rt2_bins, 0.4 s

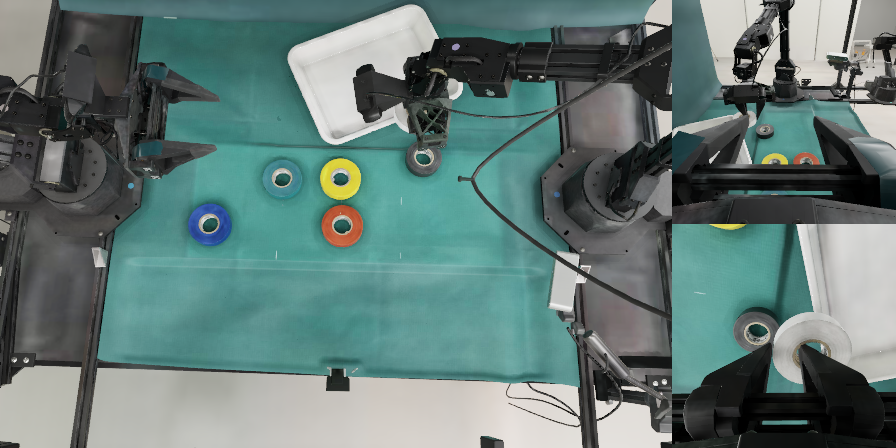R 107 -126 89, 1 0 -100, 99 16 1, 25. L 1 188 288, 1 -100 -1, -100 -1 0, 65. Camera -299 13 935, 25 0 -97, 3 -100 1

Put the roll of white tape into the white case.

0 159 147 127 128 128 128 255 128 128 128 128 128 128 0
